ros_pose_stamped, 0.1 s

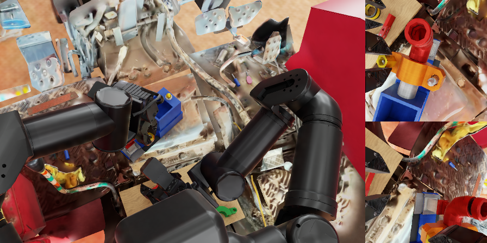R 317 -17 152, 57 30 -77, 50 -86 3, 36. L 424 -61 227, 0 -9 -100, 66 -74 7, 22. Camera 7 4 1167, 41 -16 -90, -38 -93 0
right_pose: {position: {x: 0.3166, y: -0.0171, z: 0.1525}, orientation: {x: -0.906, y: -0.251, z: -0.332, w: 0.073}}
right_gripper: {position: 0.0360}
left_pose: {position: {x: 0.4244, y: -0.0606, z: 0.2273}, orientation: {x: 0.934, y: 0.355, z: -0.013, w: 0.041}}
left_gripper: {position: 0.0218}

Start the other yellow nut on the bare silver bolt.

right_pose: {position: {x: 0.2969, y: 0.0018, z: 0.1511}, orientation: {x: -0.915, y: -0.269, z: -0.294, w: 0.068}}
right_gripper: {position: 0.0350}
left_pose: {position: {x: 0.4244, y: -0.0606, z: 0.2273}, orientation: {x: 0.934, y: 0.356, z: -0.013, w: 0.041}}
left_gripper: {position: 0.0000}
